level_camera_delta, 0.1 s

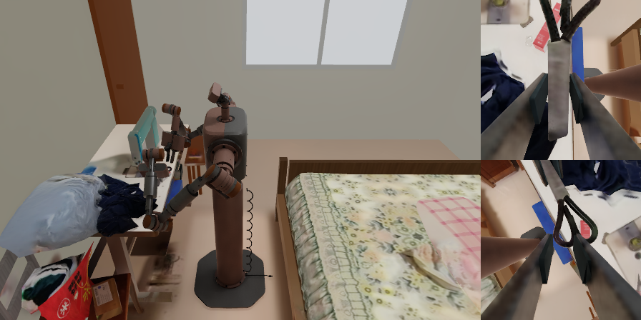R -410 1014 1579, -19 91 -36, -88 1 48, 24. L -452 1064 1455, 1 87 49, 100 -1 0, 23. Camera 1930, 0 54 84, 100 0 0

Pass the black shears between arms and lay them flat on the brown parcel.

R500477536500500500499 L501497501501500500477
